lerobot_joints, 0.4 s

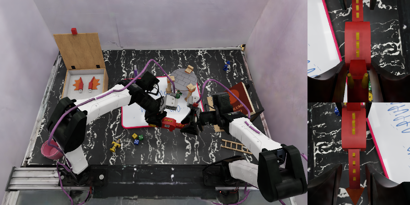R joints 13 67 30 -16 -61 -39, 197 -120 116, 10 91 -40, 97 -17 -15, 40. L joints -44 101 76 -41 40 43, 215 -27 125, -22 -68 -70, -97 17 15, 36. Camera -168 12 930, 51 -1 -86, 0 -100 1
{"right_j1.pos": 13.0, "right_j2.pos": 66.6, "right_j3.pos": 30.0, "right_j4.pos": -16.3, "right_j5.pos": -61.1, "right_j6.pos": -39.2, "right_grip.pos": 43, "left_j1.pos": -43.7, "left_j2.pos": 101.4, "left_j3.pos": 76.1, "left_j4.pos": -40.8, "left_j5.pos": 40.0, "left_j6.pos": 43.2, "left_grip.pos": 39}

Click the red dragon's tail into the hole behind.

{"right_j1.pos": 6.8, "right_j2.pos": 66.5, "right_j3.pos": 33.8, "right_j4.pos": -30.6, "right_j5.pos": -64.2, "right_j6.pos": -51.2, "right_grip.pos": 44, "left_j1.pos": -43.5, "left_j2.pos": 101.2, "left_j3.pos": 75.5, "left_j4.pos": -40.2, "left_j5.pos": 39.6, "left_j6.pos": 42.6, "left_grip.pos": 0}
